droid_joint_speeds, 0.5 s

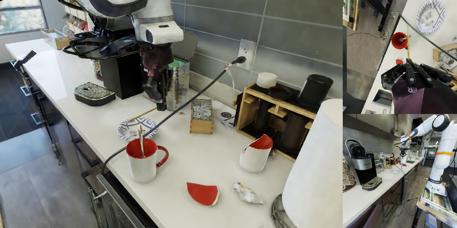R joints -1 1 -14 -113 -8 117 48, 545 -175 244, -1 -12 -99, 87 49 -7, 5. Camera 246 -586 547, 53 65 -54, 78 -62 1

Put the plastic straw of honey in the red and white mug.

[-0.06, -0.13, -0.03, -0.08, -0.02, 0.01, 0.02, 1.00]
